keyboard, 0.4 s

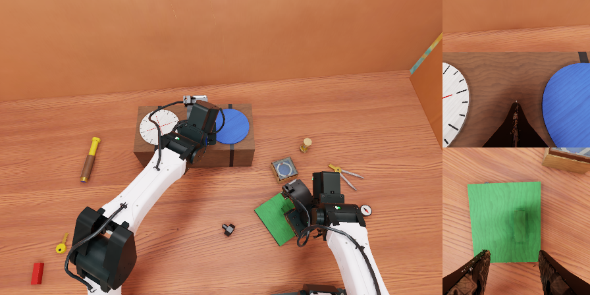R 199 824 182, -17 96 23, 85 2 52, 46. L -75 746 429, -3 71 71, 100 1 2, 0. Camera 909, -1 90 43, 100 1 0

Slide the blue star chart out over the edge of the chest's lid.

R> f2 k1 x1 L> d1 f4 w1 k1
